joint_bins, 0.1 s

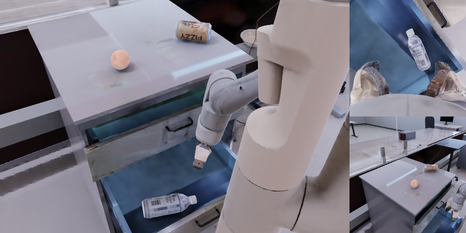R joints -52 18 101 128 -23 47 -165, 245 9 -218, 11 14 -98, -76 65 0, 86. Camera -255 369 511, 65 -35 -68, -48 -88 0

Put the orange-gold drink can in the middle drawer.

122 117 127 115 137 148 123 135
